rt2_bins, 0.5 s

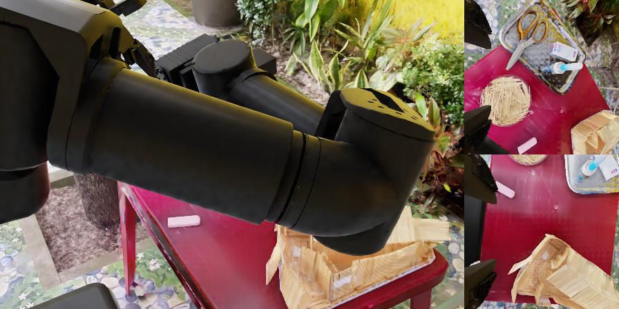R 311 -24 186, 25 3 -97, 9 -100 0, 82. L 332 359 165, 43 -39 -82, -67 -75 0, 82. Camera -25 -615 740, 40 70 -59, 86 -50 0

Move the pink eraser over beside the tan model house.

0 124 139 124 126 138 128 0 126 134 125 130 131 123 0
